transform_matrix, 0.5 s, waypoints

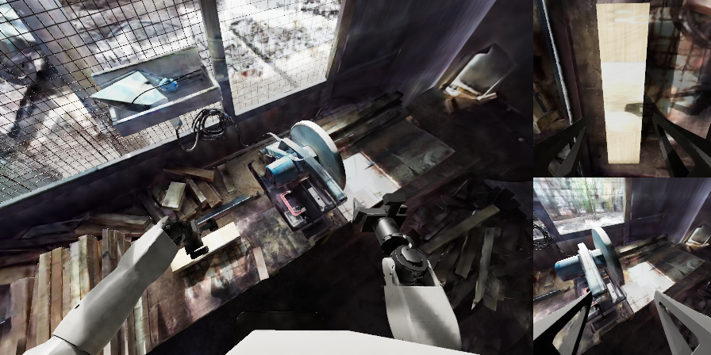R 452 -247 360, 94 1 -35, 0 -100 -1, 89. L 408 332 86, 9 -14 -99, -87 -49 -1, 89. Base. Camera 159 57 949, 54 1 -84, 0 -100 -1
right matrix: 0.347 0.004 0.938 0.452 -0.003 -1.000 0.006 -0.247 0.938 -0.005 -0.347 0.360; gripper: 0.089
left matrix: 0.484 -0.871 0.090 0.408 -0.859 -0.492 -0.144 0.332 0.170 -0.007 -0.985 0.086; gripper: 0.089
base: 0.000 0.000 0.000

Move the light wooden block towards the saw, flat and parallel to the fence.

left matrix: 0.484 -0.871 0.080 0.404 -0.857 -0.490 -0.157 0.326 0.176 0.008 -0.984 0.077; gripper: 0.090
